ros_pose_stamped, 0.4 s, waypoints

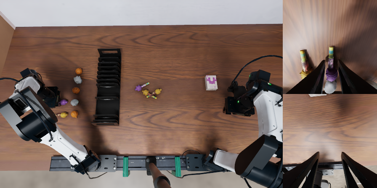R 215 -349 121, 0 0 -100, -11 -99 0, 50. L 292 470 20, 0 -1 -100, 100 1 0, 30. Camera 19 36 899, 34 1 -94, 0 -100 -1
right_pose: {position: {x: 0.2146, y: -0.3491, z: 0.1206}, orientation: {x: -0.998, y: 0.057, z: 0.002, w: 0.002}}
right_gripper: {position: 0.0499}
left_pose: {position: {x: 0.2915, y: 0.4698, z: 0.0203}, orientation: {x: 0.705, y: 0.709, z: -0.004, w: 0.004}}
left_gripper: {position: 0.0300}

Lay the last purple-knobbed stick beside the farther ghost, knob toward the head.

right_pose: {position: {x: 0.2147, y: -0.3489, z: 0.1207}, orientation: {x: -0.998, y: 0.057, z: 0.002, w: 0.002}}
right_gripper: {position: 0.0502}
left_pose: {position: {x: 0.3016, y: 0.4400, z: 0.0910}, orientation: {x: 0.757, y: 0.653, z: 0.012, w: 0.005}}
